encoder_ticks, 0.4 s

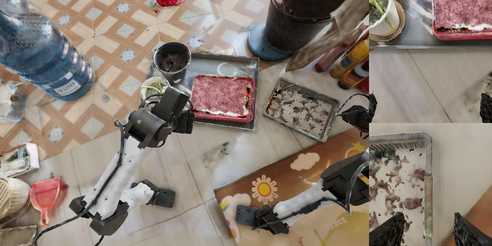R joints -38 128 114 -53 -18 -12, 446 -514 113, 48 1 -88, -34 -92 -20, 46. L joints -23 76 88 -77 -10 -21, 274 148 268, 45 0 -89, 0 -100 -1, 92. Camera 51 19 891, 32 14 -94, 19 -98 -9
1612,3507,3349,1442,1842,1912,46,1786,2912,3054,1168,1931,1807,92

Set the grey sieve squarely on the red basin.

1635,3601,3399,1406,1869,1907,46,1786,2912,3054,1168,1931,1807,90
